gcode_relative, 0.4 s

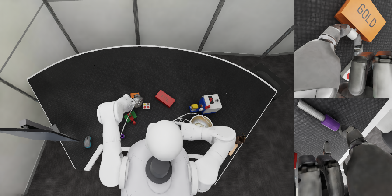R 251 16 59, -4 9 -99, -42 -90 -6, 35, tips -53 -75 197, -50 -118 197, -28 -79 95, -8 -80 88, 11 -86 81. L 554 189 39, 67 26 -70, 26 -96 -11, 14, tips -45 87 187, -45 111 189, -26 85 90, -5 87 85, 13 92 75. Camera 33 53 1293, 40 2 -92, 6 -100 0

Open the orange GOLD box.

T1 G91 G1 X0.0 Y0.0 Z0.0 A0.0 B0.0 C0.0 S36.1
T2 G91 G1 X2.6 Y-0.1 Z4.5 A-0.1 B0.2 C0.0 S1.8
